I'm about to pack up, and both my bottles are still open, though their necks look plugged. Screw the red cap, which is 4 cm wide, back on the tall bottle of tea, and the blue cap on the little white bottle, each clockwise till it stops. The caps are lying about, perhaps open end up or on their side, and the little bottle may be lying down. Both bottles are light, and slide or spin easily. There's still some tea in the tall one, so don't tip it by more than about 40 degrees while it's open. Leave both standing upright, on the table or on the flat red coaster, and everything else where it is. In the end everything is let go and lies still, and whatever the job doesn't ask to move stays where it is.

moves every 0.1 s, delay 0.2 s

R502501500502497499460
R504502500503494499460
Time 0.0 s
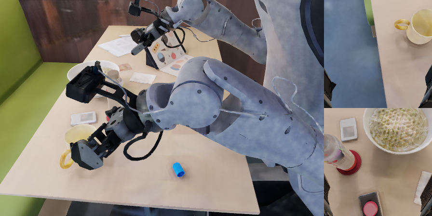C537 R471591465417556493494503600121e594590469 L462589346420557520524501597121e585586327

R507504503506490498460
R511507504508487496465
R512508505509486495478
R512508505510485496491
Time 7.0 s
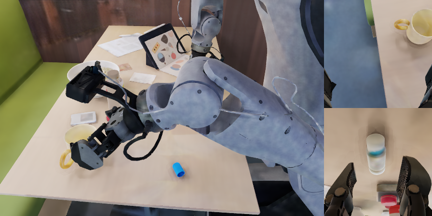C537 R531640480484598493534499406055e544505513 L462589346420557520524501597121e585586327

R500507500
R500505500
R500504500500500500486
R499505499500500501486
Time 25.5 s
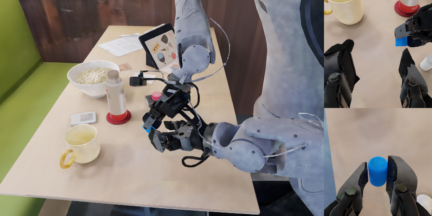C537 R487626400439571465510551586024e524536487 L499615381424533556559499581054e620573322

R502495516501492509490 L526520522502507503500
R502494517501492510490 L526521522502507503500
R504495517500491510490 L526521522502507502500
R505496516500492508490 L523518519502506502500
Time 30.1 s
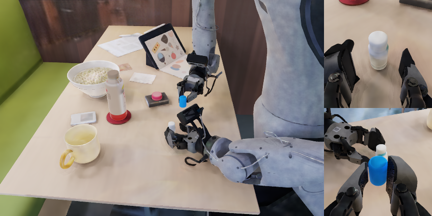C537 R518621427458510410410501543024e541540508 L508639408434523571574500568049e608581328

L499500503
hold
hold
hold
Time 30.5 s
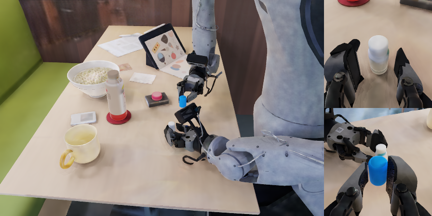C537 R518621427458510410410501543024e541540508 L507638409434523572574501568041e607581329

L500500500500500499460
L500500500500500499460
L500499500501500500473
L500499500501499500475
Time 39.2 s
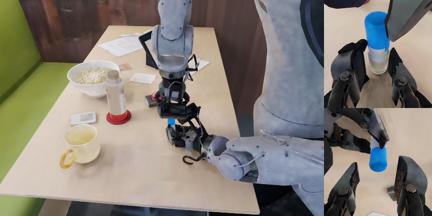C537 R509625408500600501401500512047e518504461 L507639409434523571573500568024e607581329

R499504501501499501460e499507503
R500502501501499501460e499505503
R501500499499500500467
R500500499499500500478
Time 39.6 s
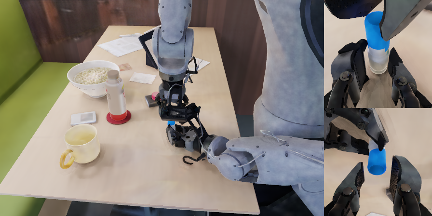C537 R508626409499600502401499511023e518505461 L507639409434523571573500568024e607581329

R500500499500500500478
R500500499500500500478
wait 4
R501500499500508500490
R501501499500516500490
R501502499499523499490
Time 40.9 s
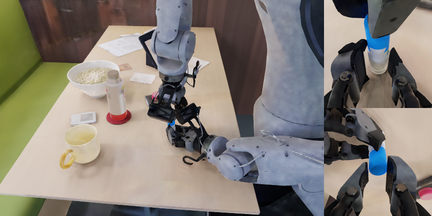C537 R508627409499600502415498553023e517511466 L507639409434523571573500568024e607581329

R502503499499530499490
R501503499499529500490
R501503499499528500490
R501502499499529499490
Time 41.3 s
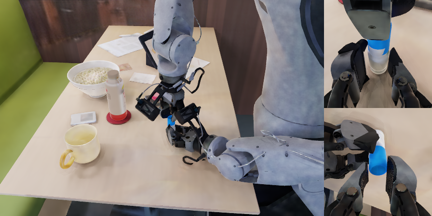C537 R508627408499600502445498584023e518519471 L507639409434523571573500568024e607581329

R501502499499529499490
R501502499499529500490
R501502499499529500490
R501500500500530500490 L501499502
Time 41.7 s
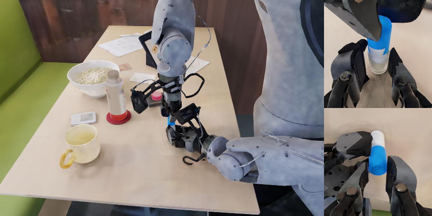C537 R508628408501600501486499599023e519525475 L507639409434524571573500568024e607581329

R501499501500531500490e499492496 L501499502
R501499500500531500490e500499501
R501500500501530500490
R501502500500529500490
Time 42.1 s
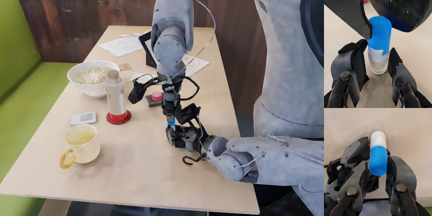C537 R507627408501600501535499594022e518522474 L507639409434523571573500568025e607581329

R501503499499529500490
R501502499499528500490e499492494
R500500500500500500490
R500500500500500500490
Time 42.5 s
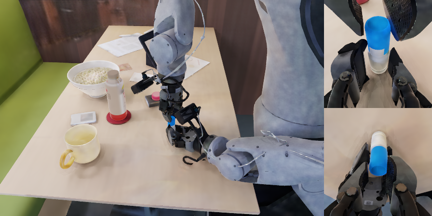C537 R507628408501600500568500573023e518522474 L507639409434524571573500568025e607581329

R501501500500509500490
R501500500500503500490
hold
hold
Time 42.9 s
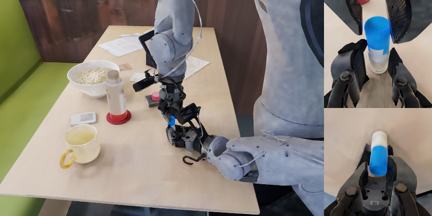C537 R507628408500600500568499573023e518520473 L507639409434523571573500568025e607581329

R501500500499505500490
R501500500499510500490
R501500500500512499490
R500500499500512499490
R500500498499506500490
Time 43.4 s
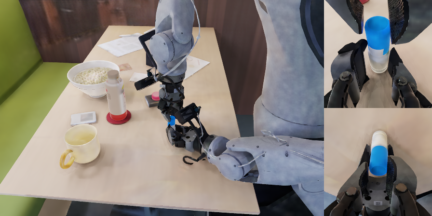C537 R507627409501600500576499565023e518520474 L507639409434523571573500568025e607581329

hold
R500500498
hold
hold
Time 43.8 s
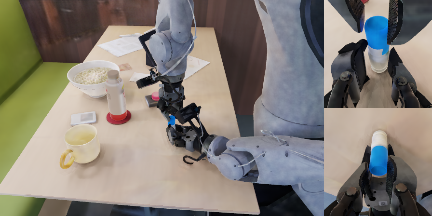C537 R507628409501600500579499561023e518521474 L507639409434523571573500568024e607581329

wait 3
R500500498499501500525 L499500499500500500530
R500500498499501500525 L499500499500500500530
R501500499500500500520 L499500499500500500525
R501500500500500500505 L500501499499500500507
R500500501
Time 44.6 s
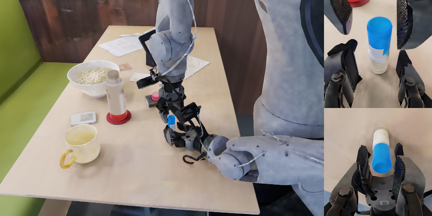C537 R507627408501600499579500561046e518521474 L507638410434523572574500568052e607581329

R500500501 L500502499
L500502499
hold
R500494501 L504500495
R500489501 L508499491
R502480508500497500500 L512494486
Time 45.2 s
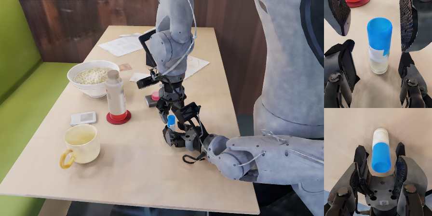C537 R507627409501600499579500561047e518519475 L507638409434523572574501568053e608581328

R505474515500494500500 L513489482
R505478524500491500520 L504482489502501500540
R505484530499489501520 L494479497502502500540
R505489532500490500512 L489477500501501501540
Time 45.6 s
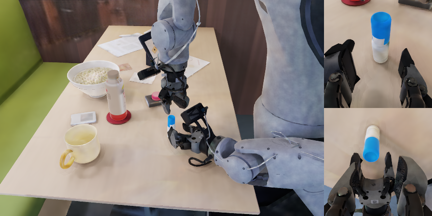C537 R510618416501600500572500569060e521514483 L511633404435523573575500567076e611579324

R503492534500490500500 L483476503501502502522
R499494535500490500500 L477475506502502502510
R499496536500490499500e516484524 L473474506502502502500
R495499535500490500500e515484520 L472478509503502502500
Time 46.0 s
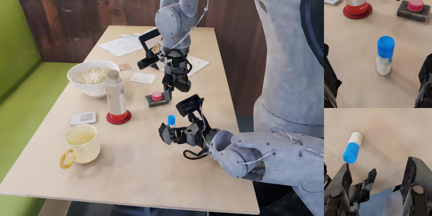C537 R511615429501600499559500581067e527510494 L504624406437521575577500564107e608580324

R489500538501489501500 L469481510503502503500
R489502535500490500500 L469485510502502502500
R486505532500491500500e509489509 L468493510501502501500
R481508531500490500500e503482498 L467499511502502502500
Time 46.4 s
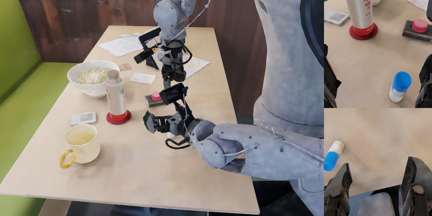C537 R508615441501600500545500589067e532506500 L494618410439517578579500562107e600583326

R478508532501489500500 L467502510502502502500
R479508527502491500500 L472507510502502501500
R481508521501493501500 L478509509502502501500
R484508515501494501500e493491487 L484510507
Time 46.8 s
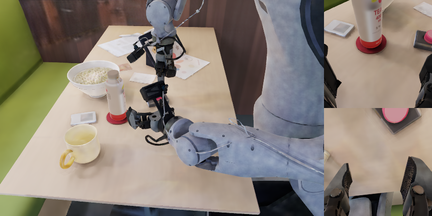C537 R501619452502600499531500595067e533502501 L481619414441514580581500559107e589586330

R487507513501495500500e493492486 L487508506501501501500
R489504511501495500500 L490506505
R492503508501497500500 L494504504
R494503506501498500500 L495503503501501500500
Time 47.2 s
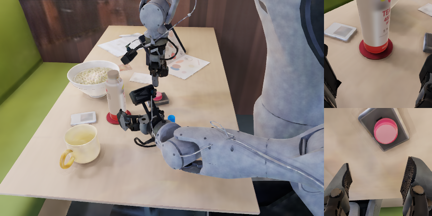C537 R495622457501600499523500597067e531500498 L476623416442513581581500558107e581587332

R494503505500498500500 L496504503
R495504505500498500500 L495504502
R495504505501498500500 L496503503500501501500
R495504504501498500500 L496503503
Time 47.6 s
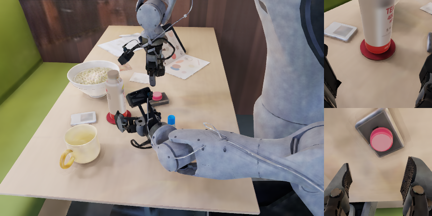C537 R493622459501600499520500598067e530501496 L474625416443512581582500557107e577587333

R495503504500498500500 L496504503
R497502503 L498502502
R499502502 L499500502
hold
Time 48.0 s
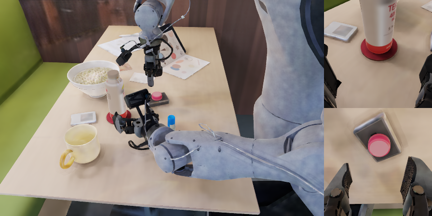C537 R491623460501600500518500598067e530501496 L473626417444512582582501557107e575587334

hold
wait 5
R501504500 L496502506501501500500
R503507500 L492506512
R506514499 L486509520
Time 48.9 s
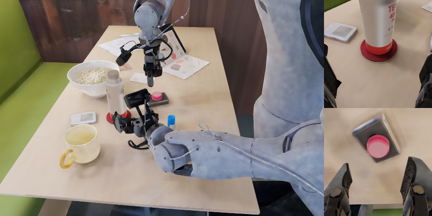C537 R491624460501600500518500598067e529502496 L472627418444511582583500556107e573587335

R508519498 L482510526
R507515498 L486506520
R506514498 L487503519
R503515498500499500500 L486504519
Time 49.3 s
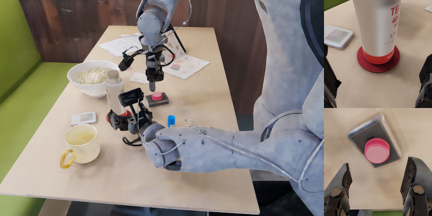C537 R494630460501600500517500598067e528506495 L466630427444511582583500556107e564585342

R504513498 L489501518
R502510499e499511502 L490501513
R501508499e500510503 L491501512
R501507499 L492500511
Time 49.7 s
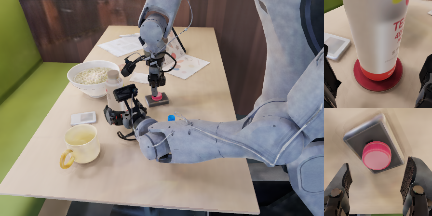C537 R495636460501600501516499599067e527510495 L461631434444511582583500556107e556582348

R500505499 L494500509
R499504499 L496501506
R499502498 L497500504
R499501499500500501490 L497500504500500500470
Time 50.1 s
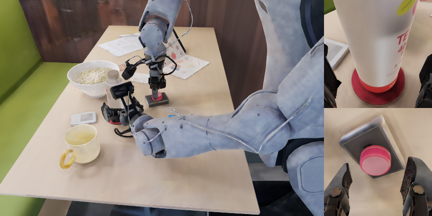C537 R495638460502600501517499599067e527512495 L459631437444511582583500556107e552580351

R499502499500500501490 L496500505500500500470
R501503498500500500494 L496500506500500500481
R500503498 L496500505
L498500503
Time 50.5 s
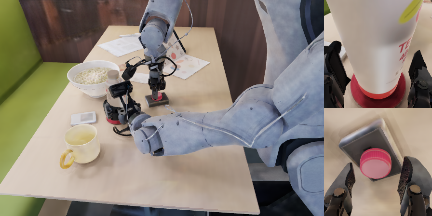C537 R495639460501600501517499599058e527512495 L458631439444511582583500556078e549578353

hold
hold
hold
hold
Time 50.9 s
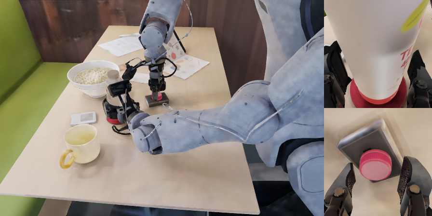C537 R495639460501600501517499599058e527513495 L457631440444511582583500556078e548577354

hold
hold
R500500500500501500460 L500500500500500500460
R500500500500501500460 L500500500500500500460
R500500500500500500460 L500500500500500500460
